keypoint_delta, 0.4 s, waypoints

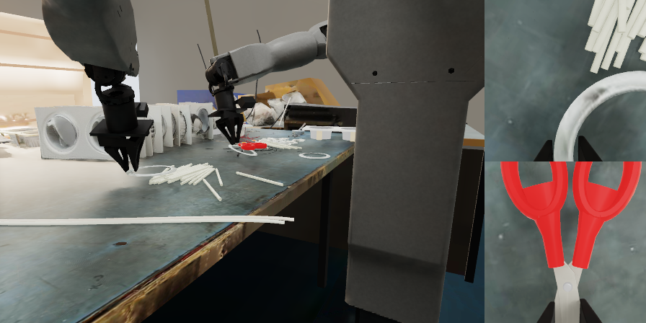R -23 131 952, 23 94 -26, -75 0 -66, 15. L -229 143 655, 0 94 34, 100 1 -1, 16. Camera 196, 0 20 98, 100 0 0

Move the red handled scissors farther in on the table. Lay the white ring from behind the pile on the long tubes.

R410499595464500467479500501 L558504437529499477548500504
